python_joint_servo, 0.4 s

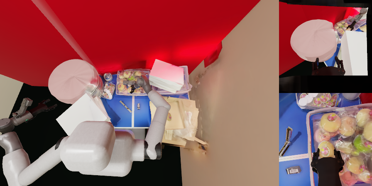R joints 64 19 -91 -50 27 18 52, 498 -47 45, 0 46 -89, 100 -5 -2, 56. L joints 76 50 -83 -96 -46 21 -71, 264 542 334, 69 -39 -61, -49 -87 0, 72. Camera 116 -165 1126, 30 2 -95, 4 -100 -1
right.servo_j([1.114, 0.336, -1.587, -0.865, 0.471, 0.310, 0.914])
right.gripper.move(0.056)
left.servo_j([1.325, 0.864, -1.455, -1.678, -0.805, 0.363, -1.244])
left.gripper.move(0.072)

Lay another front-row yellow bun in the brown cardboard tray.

right.servo_j([1.218, 0.534, -1.556, -1.218, 0.504, 0.495, 0.939])
right.gripper.move(0.054)
